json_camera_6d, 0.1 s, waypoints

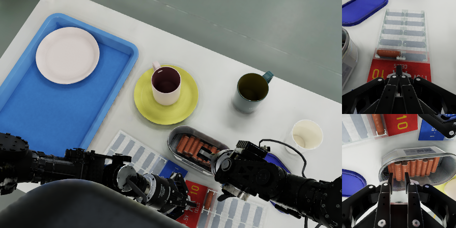R 118 121 938, -6 5 100, -86 -50 -3, 24. L 52 233 959, 69 38 62, -23 92 -32, 0. Camera 1000, 0 -33 -95
{"right": {"position": [0.118, 0.121, 0.938], "rotation": [-0.499, 0.864, -0.070, -0.865, -0.501, -0.029], "gripper": 0.024}, "left": {"position": [0.052, 0.233, 0.959], "rotation": [0.690, -0.076, -0.720, -0.228, 0.921, -0.315], "gripper": 0.000}}

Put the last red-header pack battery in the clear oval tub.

{"right": {"position": [0.107, 0.207, 0.922], "rotation": [-0.320, 0.907, -0.275, -0.936, -0.348, -0.057], "gripper": 0.024}, "left": {"position": [0.052, 0.233, 0.959], "rotation": [0.690, -0.080, -0.720, -0.226, 0.920, -0.319], "gripper": 0.000}}
